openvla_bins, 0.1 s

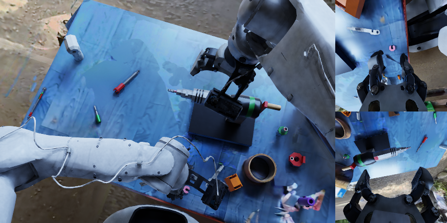R 115 -75 638, -22 32 92, -89 -44 -6, 119. L 48 216 772, 23 43 87, -50 82 -27, 43. Camera 857, 0 -31 -95

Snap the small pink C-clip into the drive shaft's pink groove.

128 128 128 128 128 128 255 128 128 128 128 128 128 88
